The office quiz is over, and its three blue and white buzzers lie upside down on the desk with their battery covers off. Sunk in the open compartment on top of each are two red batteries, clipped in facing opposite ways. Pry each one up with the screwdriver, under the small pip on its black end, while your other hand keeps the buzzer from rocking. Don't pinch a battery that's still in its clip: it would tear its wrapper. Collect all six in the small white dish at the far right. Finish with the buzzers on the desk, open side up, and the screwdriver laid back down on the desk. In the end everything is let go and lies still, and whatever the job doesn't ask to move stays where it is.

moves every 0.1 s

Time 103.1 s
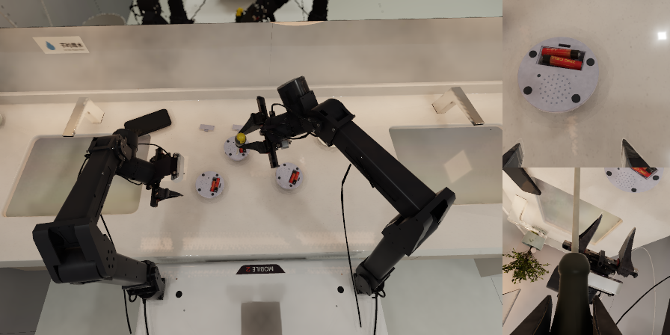C561 R492645347419559506527546415026 L449682334559579513514505401065

R517513484536471489490 L486479512516458502500
R517515484535471490490 L487475514518458497500
R517517484535470490490 L488471514521460490500
R517518484535469490490 L488469513523462485500
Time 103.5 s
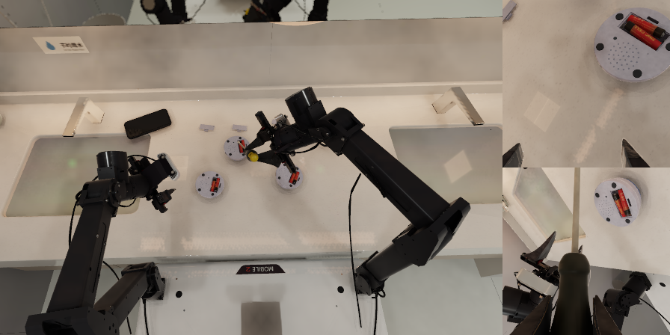C561 R498650340423564503557571458026 L439677337533575557563527427065

R518521484534468490490 L489466511526466480500
R518522483534468490490 L489464509528469477500
R518524483533468491490 L491461505529473474500
R518525482533467491490 L491460502530477472500
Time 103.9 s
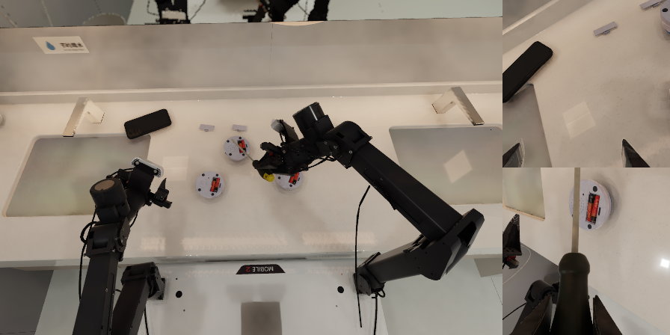C561 R505658333429570501569571514026 L431669338511546588593527474065

R517527483533466492490 L492460498532481469500
R517528483533465493490 L493460494534485469500
R517530483532464493490 L497465494528491475500
R517532483531464493490 L501469494523496481500
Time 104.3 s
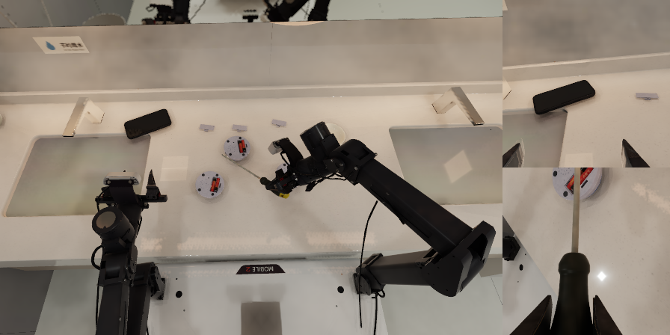C561 R512668325433575499555550567026 L424661336493512599600501507065

R517534483530464494490 L507477496514502489500
R517534483530463494490 L510483498508506495500
R516537482530463495490 L513487499505508499500
R516540481529462496490 L514488499505509500500
